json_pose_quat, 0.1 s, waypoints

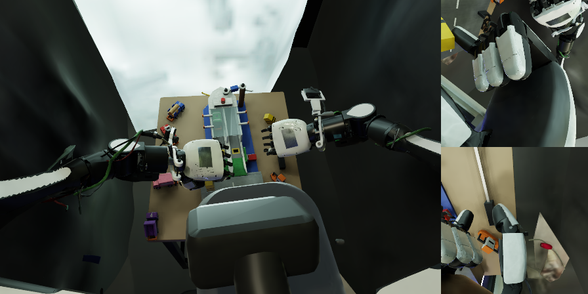R 429 -163 56, -18 0 -98, 4 -100 -1, 30, tips 43 101 66, 46 45 72, 22 75 5, 35 74 -9, 46 75 -28. L 314 55 94, -46 -20 -87, 14 -98 16, 18, tips 40 -96 71, 39 -51 72, 22 -73 14, 35 -74 -2, 50 -73 -16. Camera 22 43 765, 51 -3 -86, -4 -100 1
{"right": {"position": [0.429, -0.163, 0.056], "rotation": [0.002, -0.996, -0.021, 0.088], "gripper": 0.030, "thumb": [0.043, 0.101, 0.066], "index": [0.046, 0.045, 0.072], "middle": [0.022, 0.075, 0.005], "ring": [0.035, 0.074, -0.009], "little": [0.046, 0.075, -0.028]}, "left": {"position": [0.314, 0.055, 0.094], "rotation": [0.093, 0.965, 0.047, -0.242], "gripper": 0.018, "thumb": [0.040, -0.096, 0.071], "index": [0.039, -0.051, 0.072], "middle": [0.022, -0.073, 0.014], "ring": [0.035, -0.074, -0.002], "little": [0.050, -0.073, -0.016]}}

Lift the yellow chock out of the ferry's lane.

{"right": {"position": [0.429, -0.162, 0.056], "rotation": [0.001, -0.996, -0.020, 0.086], "gripper": 0.034, "index": [0.046, 0.046, 0.072]}, "left": {"position": [0.313, 0.056, 0.081], "rotation": [0.092, 0.964, 0.047, -0.245], "gripper": 0.000}}
